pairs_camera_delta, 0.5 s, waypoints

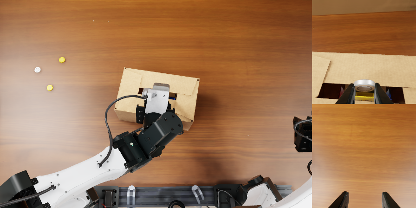R 406 47 727, -3 -54 84, 100 -2 2, 35. L 7 -27 761, 11 -73 68, 99 11 -4, 21. Camera 896, 0 -30 -95

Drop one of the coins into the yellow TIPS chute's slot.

R: position x=+0 y=+0 z=+0 rotation rx=-0.2 ry=-0.1 rz=-0.4 grip=+1 | L: position x=+1 y=+1 z=+23 rotation rx=-0.6 ry=-0.5 rz=+2.3 grip=-5
